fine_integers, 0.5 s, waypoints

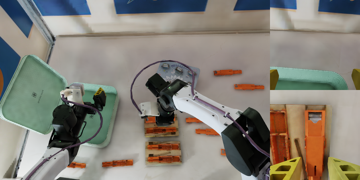R 300 -3 37, -2 19 -98, 100 8 -1, 31. L 362 271 166, 97 -12 -22, -9 -99 11, 93. Camera 11 7 856, 45 11 -89, 5 -99 -10
29963,-344,3735,-20270,-21965,-1911,3064,36181,27068,16607,23505,-67,18590,9280

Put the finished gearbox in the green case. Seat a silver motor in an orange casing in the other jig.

30209,-993,8612,-20519,-21768,-1618,3858,36016,26403,16449,24011,-572,18334,3439
